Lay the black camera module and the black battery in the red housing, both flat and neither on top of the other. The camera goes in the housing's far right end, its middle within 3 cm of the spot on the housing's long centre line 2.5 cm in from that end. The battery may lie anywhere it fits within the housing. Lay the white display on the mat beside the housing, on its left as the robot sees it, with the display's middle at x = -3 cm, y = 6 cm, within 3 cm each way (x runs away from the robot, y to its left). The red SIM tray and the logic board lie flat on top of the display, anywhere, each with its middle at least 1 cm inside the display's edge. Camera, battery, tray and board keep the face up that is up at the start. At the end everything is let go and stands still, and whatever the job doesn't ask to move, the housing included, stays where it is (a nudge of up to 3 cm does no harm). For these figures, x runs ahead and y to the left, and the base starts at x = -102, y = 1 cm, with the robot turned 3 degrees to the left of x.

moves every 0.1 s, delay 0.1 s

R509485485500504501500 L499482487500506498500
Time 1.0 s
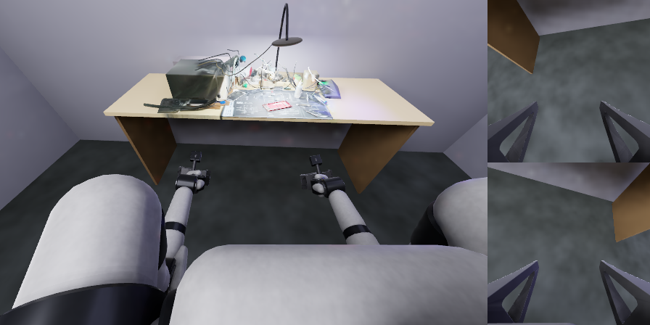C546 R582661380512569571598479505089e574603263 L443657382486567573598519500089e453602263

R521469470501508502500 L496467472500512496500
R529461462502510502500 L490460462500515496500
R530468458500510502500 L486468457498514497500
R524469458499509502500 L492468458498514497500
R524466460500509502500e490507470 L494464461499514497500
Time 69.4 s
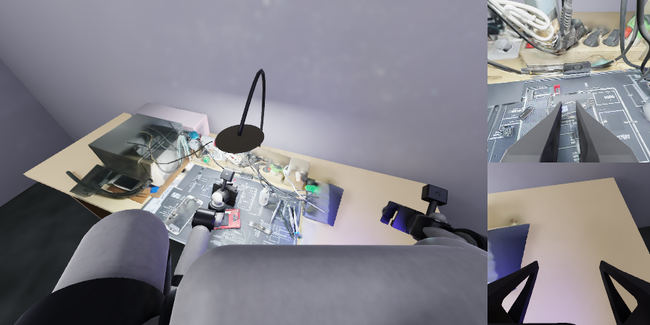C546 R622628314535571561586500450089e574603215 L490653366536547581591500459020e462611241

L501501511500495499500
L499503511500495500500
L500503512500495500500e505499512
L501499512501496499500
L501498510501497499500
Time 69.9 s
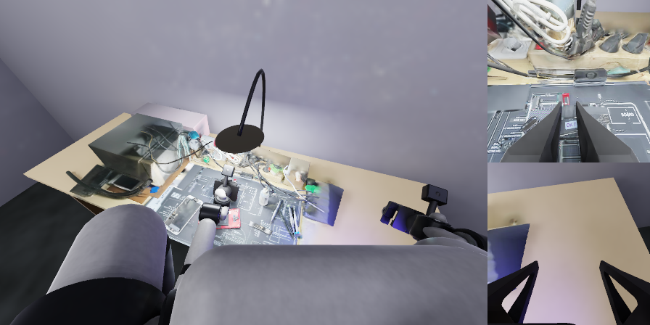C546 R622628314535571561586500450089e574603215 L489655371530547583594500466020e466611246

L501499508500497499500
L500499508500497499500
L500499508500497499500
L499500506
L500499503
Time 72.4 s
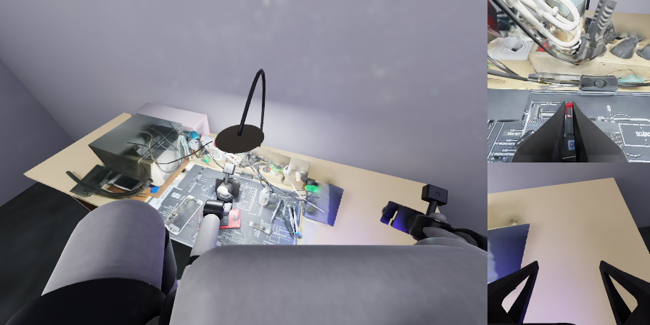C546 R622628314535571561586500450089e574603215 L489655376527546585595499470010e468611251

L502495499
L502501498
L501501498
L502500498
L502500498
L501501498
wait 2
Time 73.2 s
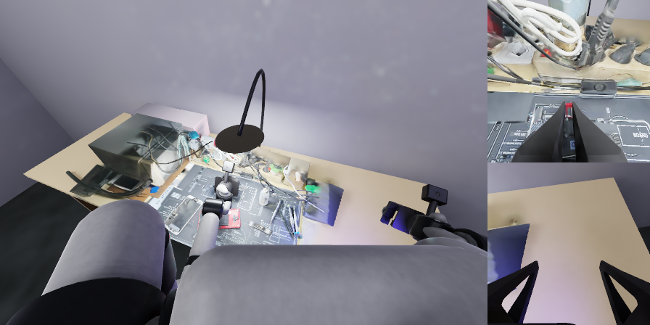C546 R622628314535571561586500450089e574603215 L489654376527546585595499470010e465611249

hold
L490498492500507500490
L480496484500514500490
L467495479500514502490
L467495478500512502490
L478495483500509501490
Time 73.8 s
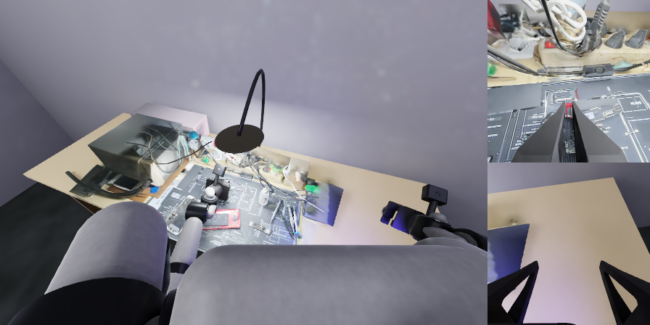C546 R622628314535571561586500450089e574603215 L480654368542547578588499453010e457610244

L476496484500504502490
L474494482
L471495480500500501490
L472497479
L473495479499500501490
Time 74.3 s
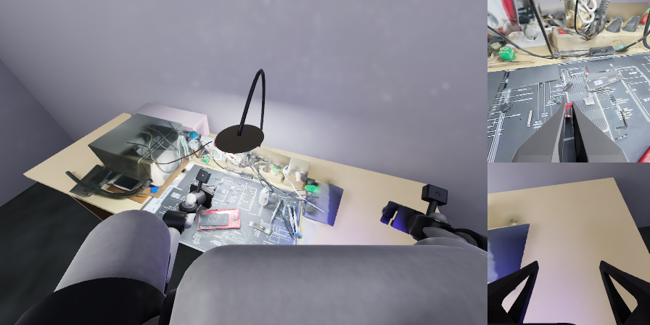C546 R622628314535571561586500450089e574603215 L465653357543549576587499451010e449607235

L472496480499499501490
L474497480
L474499480499500501490
L476499482
L488497490
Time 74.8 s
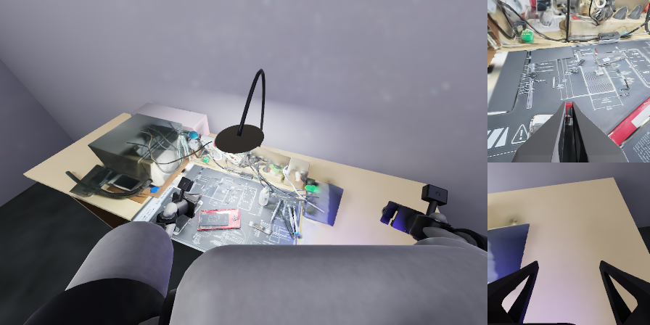C546 R622628314535571561586500450089e574603215 L453653349541552575588499452010e447605227

L490499493
L490500494
L487501493
L489503493500501501490
L491502494
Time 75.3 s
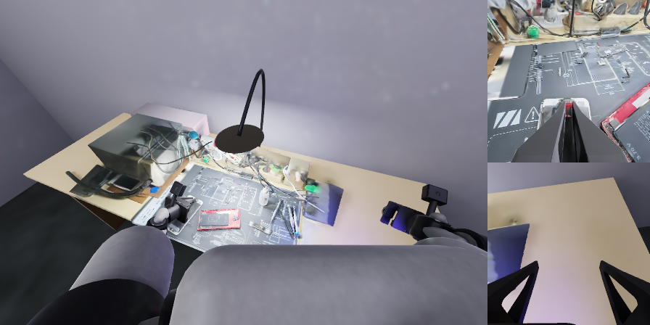C546 R622628314535571561586500450089e574603215 L448654345542552575587499452010e446604224

L492500496
L493501496
L495502498
L497502500
L499502501
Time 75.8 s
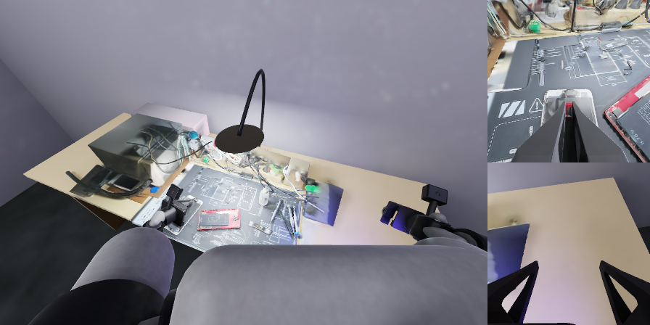C546 R622628314535571561586500450089e574603215 L446655343542552575587500451010e445604224

L499502501
L499501501500501500514
L500500501500501500511
L500500501500501500510
hold
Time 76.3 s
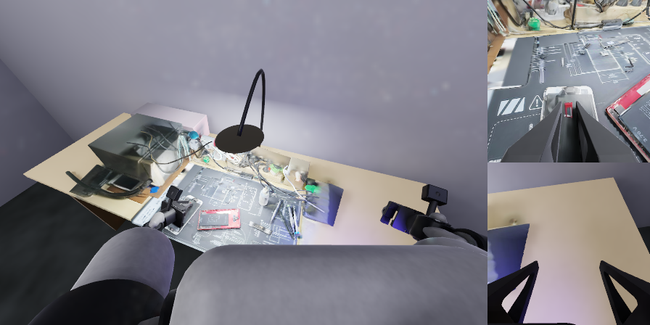C546 R622628314535571561586500450089e574603215 L446656343542552574587499451020e445604224

hold
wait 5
L500495500
L500490500
L513487507500498500540
L524486513500496500540
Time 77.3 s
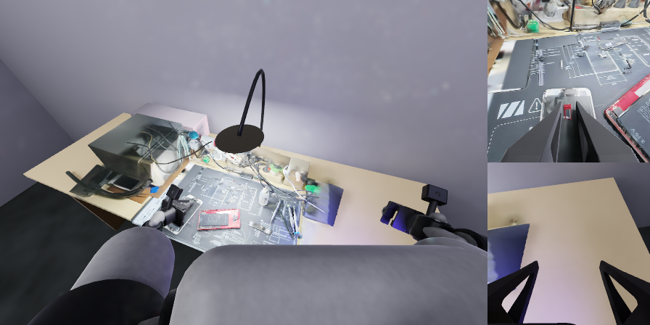C546 R622628314535571561586500450089e574603215 L447654344543552574587499450033e446604224

L526489513501495500540
L525490515502494500536
L527494517501492500525
L533494519501492500510
L518493514501494500500
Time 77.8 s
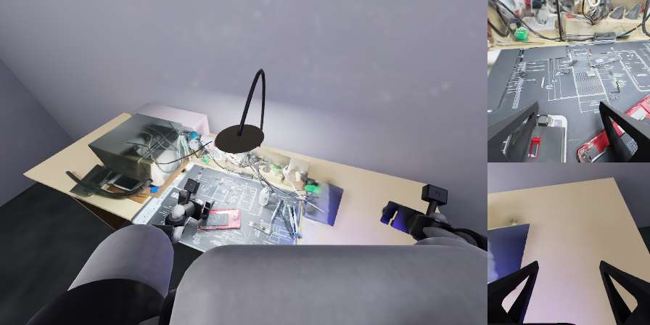C546 R622628314535571561586500450089e574603215 L463653350536553577591499458088e451607227

L518492514501494500500
L522495516500492501500
L535494519501492499500
L518494514501494500500
L516498513501494500500
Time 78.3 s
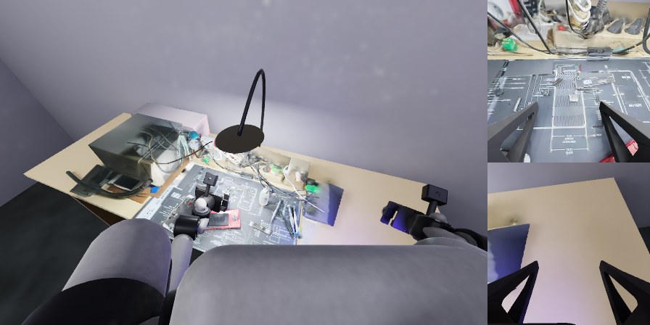C546 R622628314535571561586500450089e574603215 L477651357530552580594498466088e459610232

L518502513500492501500
L526500514500493499500
L513497512500494500500
L508499510500495500500
L509501507500495500500
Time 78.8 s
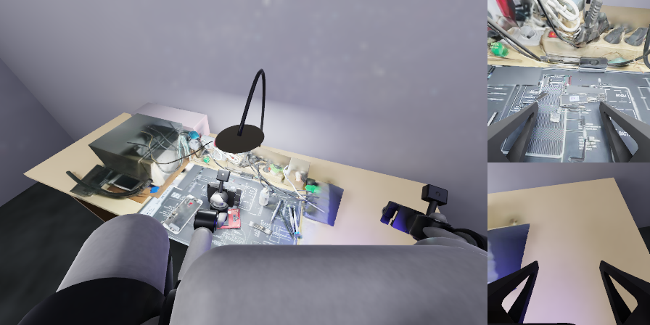C546 R622628314535571561586500450089e574603215 L485653362522552582597499474088e465611237

L510501506500495500500
L507499507500496500500
L505498507501497500500
L504498506501497500500
L504498505501497500500
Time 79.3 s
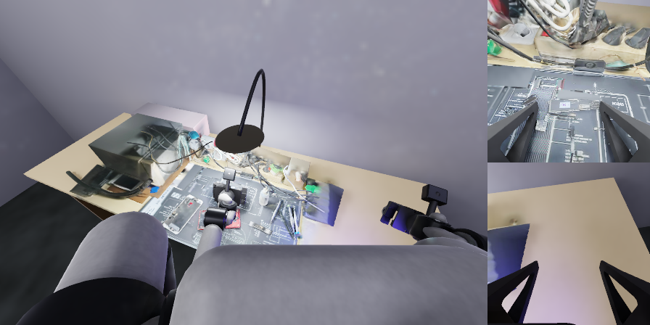C546 R622628314535571561586500450089e574603215 L490655363519553583598499478088e469612240

L504497506501497500500
L503497506501497500500
L502497504
L499496503
L498496503
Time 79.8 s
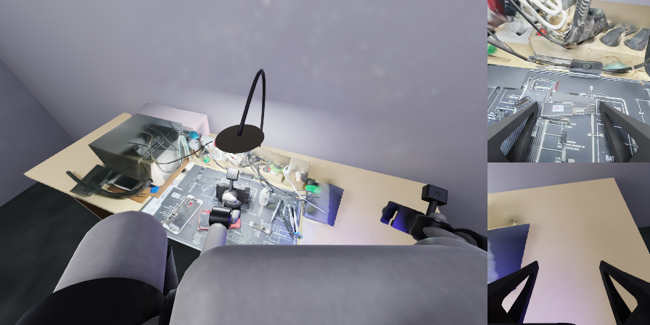C546 R622628314535571561586500450089e574603215 L492655364517553583598499480088e471612241

L498496503
L498496502
L498496502
L498496502
L498497501
L499498501
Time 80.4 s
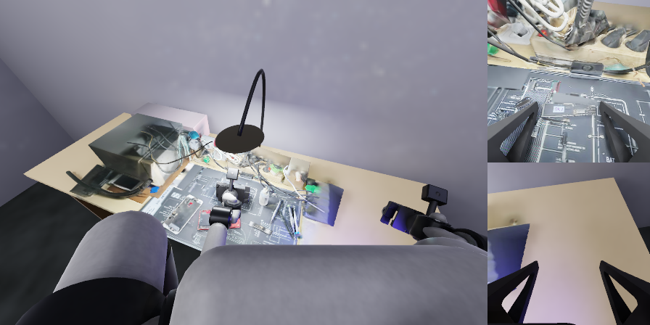C546 R622628314535571561586500450089e574603215 L492655365516552584598499481088e472612241

L499498501
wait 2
L500502501
L500505502500498500500
L500505501
L500506499
L500505498
L500506498
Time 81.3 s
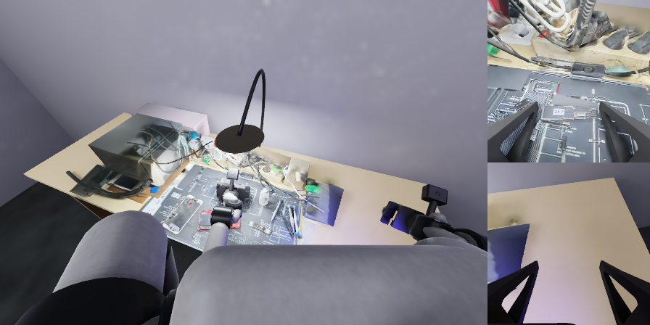C546 R622628314535571561586500450089e574603215 L492656365515552584598499483088e473612242

L499504498499500500479
L499504498499500500479
L499503498499500500488
L499503498
L499503498
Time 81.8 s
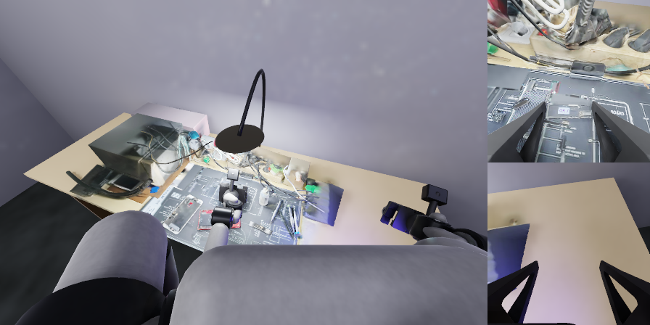C546 R622628314535571561586500450089e574603215 L492656365515552584598499483066e473612242

L499503498
L500502499
hold
L500498499
L500495499
L500491500
L500489500
L501491500
L502495499
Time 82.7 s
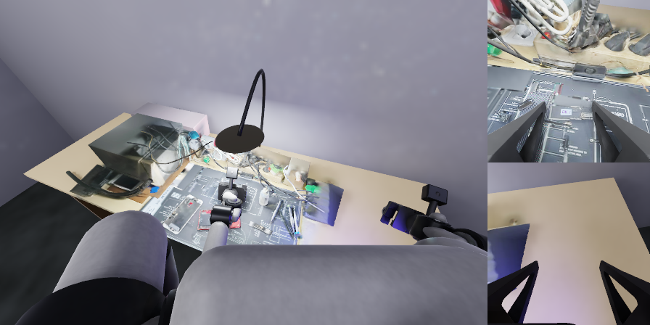C546 R622628314535571561586500450089e574603215 L491654366515552584599499483066e473612242

L502499498
L502498499
L502498499
L502498499
L502498499
L502499499
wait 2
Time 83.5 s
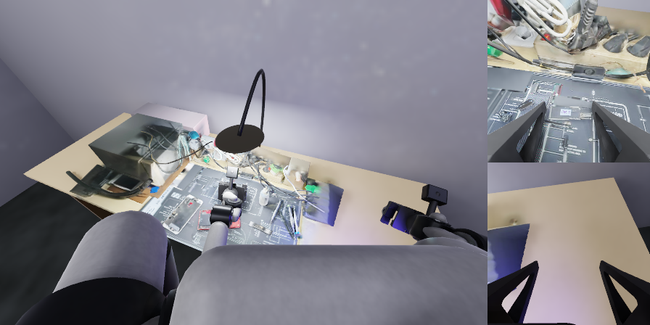C546 R622628314535571561586500450089e574603215 L491654365515552584599499483066e473612242

hold
L503499499500501501523
L505500497500501501523
L506501497501501502514
L502500498
hold
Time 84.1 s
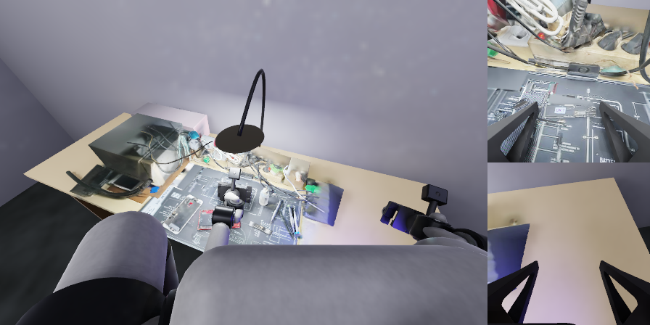C546 R622628314535571561586500450089e574603215 L494654364516552584598500481088e473612241

hold
hold
hold
hold
hold
hold
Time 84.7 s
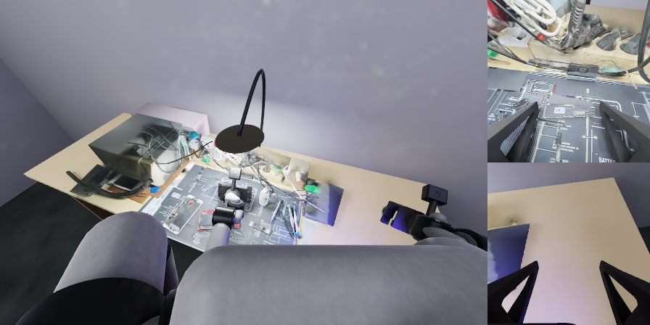C546 R622628314535571561586500450089e574603215 L494654364515552584598501482088e472612241

hold
L500503500
L500505500
L500508500
L500506501
L500505501
L499504501
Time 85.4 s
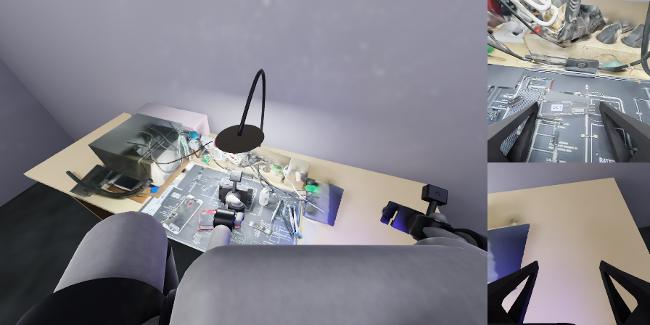C546 R622628314535571561586500450089e574603215 L494657364516552584598501481088e473612241

L498506501
L498508500
L498508499498499500479
L497507499498499500479
L496506498498499500488
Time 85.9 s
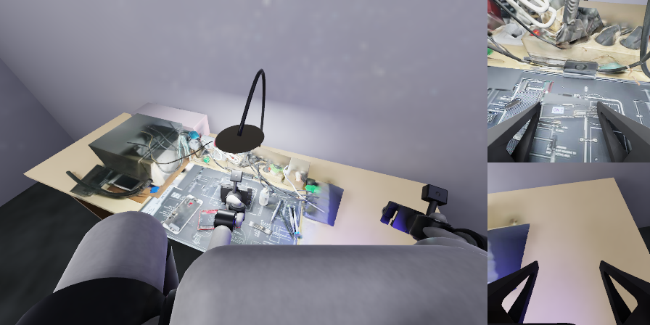C546 R622628314535571561586500450089e574603215 L495657365516550585598501481079e473612241

L496506498498499500489
L496506498498499500489
L496507498498499500489
L498506498
L498506498
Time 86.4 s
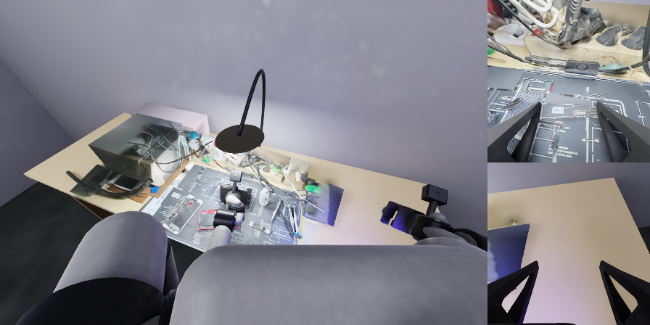C546 R622628314535571561586500450089e574603215 L494657365516550585598501481079e473612241

L498502497
L498497497
L498493497
L500489499
L501490501
L501494501
L502497500
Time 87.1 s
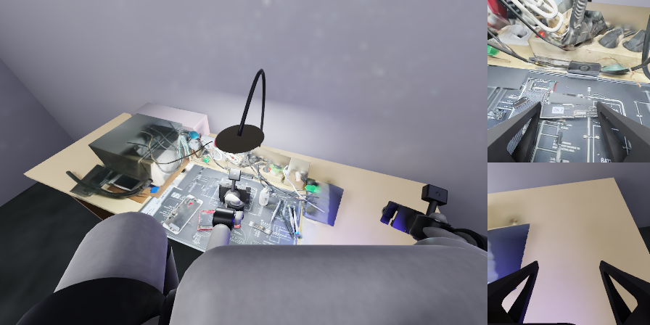C546 R622628314535571561586500450089e574603215 L493655364515552584598501482079e473612241

L502497500
L502497500
L502497500
L501496500
L500497500
L501498500
hold
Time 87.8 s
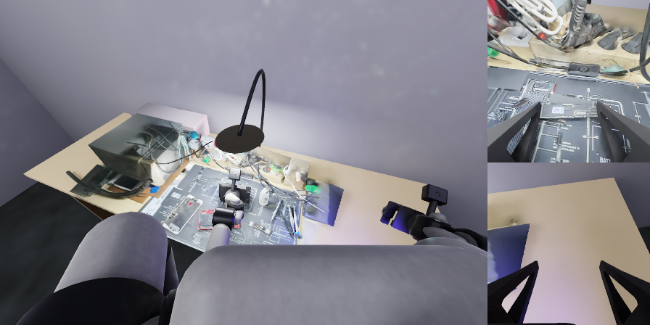C546 R622628314535571561586500450089e574603215 L493654364515551585598501482079e472612240

hold
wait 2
L496498497499508500490
L491495494499516500490
L485494493500519501490
L483492495501519501490
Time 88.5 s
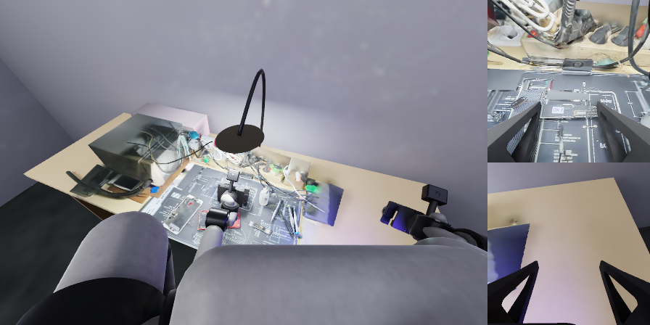C546 R622628314535571561586500450089e574603215 L491654361529553580594500466079e464611239

L484492493501520500490
L480491492502520501490
L474492488502517501490
L470493484501515501490
L474495485501512501490
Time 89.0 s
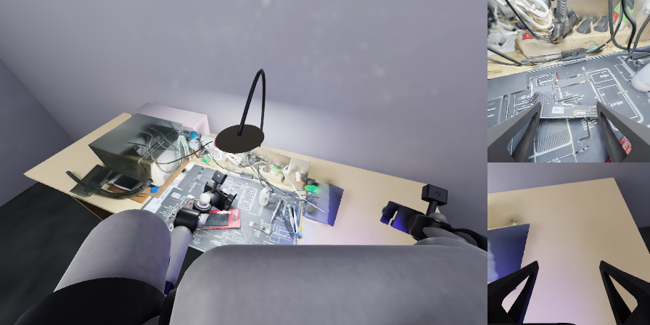C546 R622628314535571561586500450089e574603215 L480651355552552568579501439079e447606236

L476500483500510500490
L473499482500510499490
L466500480500509501490
L478502485500506501490
L479503484499506500490
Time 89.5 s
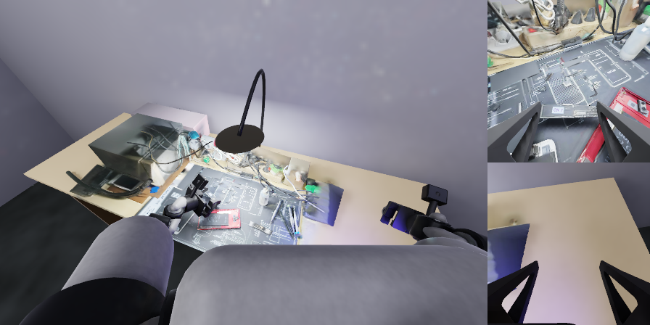C546 R622628315535571561587500450089e574603215 L467651348560553560570502429079e438601232

L474500482499509499490
L463501480500509501490
L478501486500506501490
L479502485499506500490
L474500483500509499490
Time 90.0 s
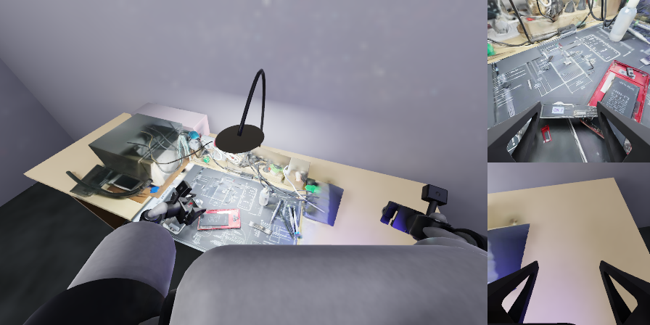C546 R622628314535571561586500450089e574603215 L457651340569552551560500420079e433597229

L466502482500508501490
L478501486500506501490
L484502489500505500490
L484503490500505500490
L483504492500504500490
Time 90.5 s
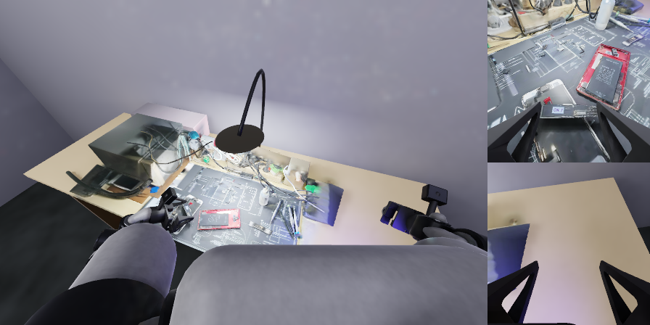C546 R622628314535571561586500450089e574603215 L446654332573553543551499414079e429595229

L486500496501504500490
L489499498501504501490
L491498499501503501490
L492499498501503500490
L493498499
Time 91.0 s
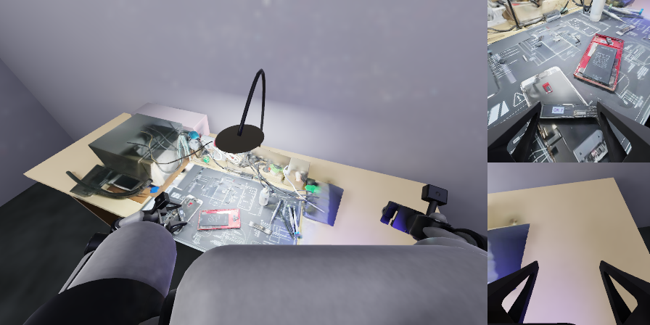C546 R622628314535571561586500450089e574603215 L441655330575553540547499412079e428594230

L496499501
L498500501
L498502501
L500503501
L500501501501501501514
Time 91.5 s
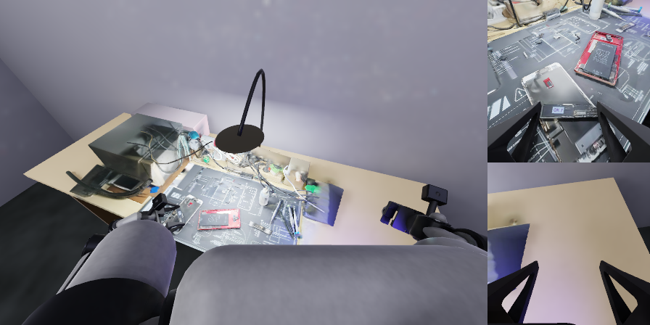C546 R622628314535571561586500450089e574603215 L440656330575552539547499412079e428594231

L499500501501501501511
L499499500501500500509
hold
hold
hold
hold
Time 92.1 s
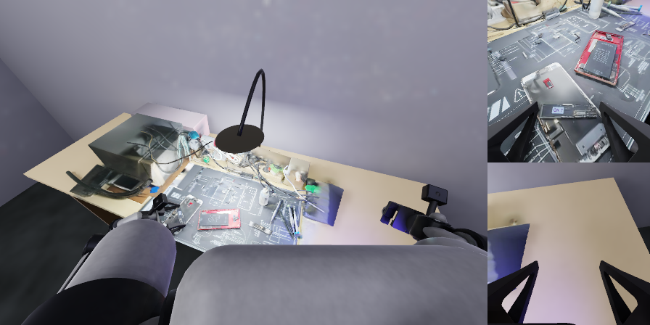C546 R622628314535571561586500450089e574603215 L440656330575553539546500411088e428594231

hold
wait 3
L500495500
L500491500
L502475494498499503500
L506464487496498506500
